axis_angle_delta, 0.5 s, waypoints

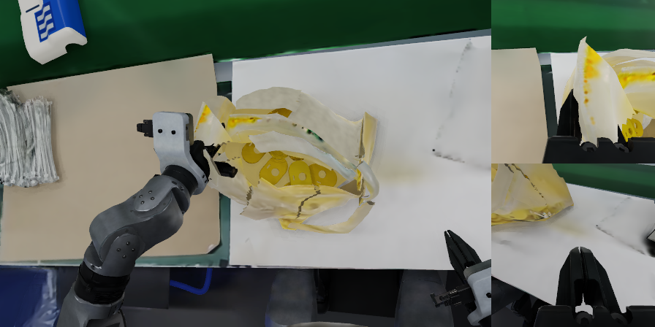R 156 -130 80, 84 39 -38, 42 -91 0, 0. L 304 193 150, 77 -21 -60, -13 -98 17, 5. Camera 152 -11 711, 16 27 -95, 5 -96 -26

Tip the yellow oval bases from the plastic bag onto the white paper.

right position: 0.1 0.0 0.0; rotation: -0.10 -0.20 0.97 0.4
left position: 0.0 0.5 -3.5; rotation: 1.00 0.00 0.09 4.8; gripper: 0.0
